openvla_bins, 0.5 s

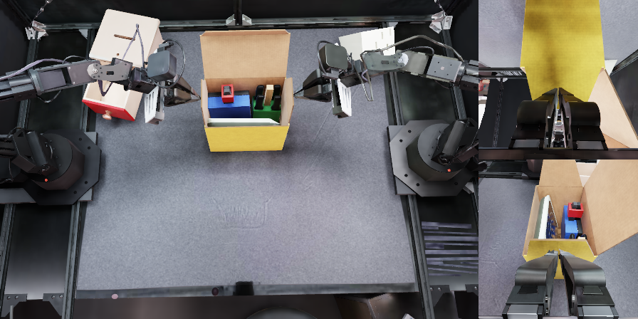R 129 -144 868, -81 18 56, -3 -96 27, 0. L -95 -137 868, 82 15 55, -2 -96 29, 0. Camera 1010, -1 -29 -96

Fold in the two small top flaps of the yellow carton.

99 134 144 128 128 128 2 154 132 145 128 128 128 0
